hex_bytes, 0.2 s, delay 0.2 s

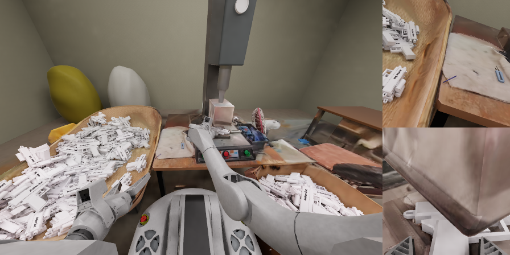R 168 462 751, 45 46 77, 86 0 -50, 60. L -236 440 321, 1 40 91, 94 -31 13, 119. Base. Camera 581, 1 49 87, 100 -1 0

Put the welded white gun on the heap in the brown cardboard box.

7F780780D7F57FA80AD54800800800800800800583800800800
